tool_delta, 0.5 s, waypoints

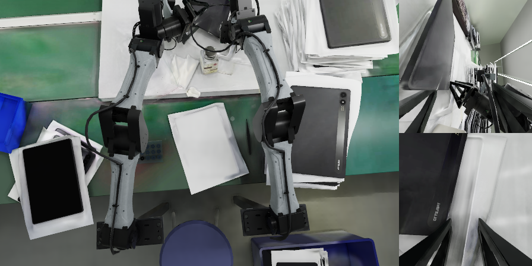R 116 718 502, -5 85 53, 99 10 -6, 45. L 1 642 512, 80 25 54, 30 -95 0, 97. Camera 766, 0 98 20, 100 0 0

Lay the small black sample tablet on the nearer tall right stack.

R499497503501500499501 L485510520495502512499
